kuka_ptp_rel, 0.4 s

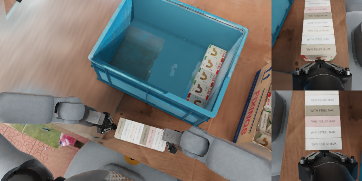R joints -136 -43 69 126 54 -38 -18, 294 -122 24, 0 21 -98, 100 9 2, 0. L joints 151 18 -79 -131 -43 28 18, 268 109 22, 9 -50 -86, -99 -9 -5, 0. Camera 157 -28 1098, 28 11 -95, 37 -93 0

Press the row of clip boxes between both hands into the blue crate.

R: PTP_REL {A1 3.39, A2 -3.60, A3 -4.21, A4 0.01, A5 4.20, A6 3.18, A7 3.01}
L: PTP_REL {A1 0.00, A2 0.54, A3 -0.03, A4 -0.05, A5 -0.51, A6 0.18, A7 -0.50}
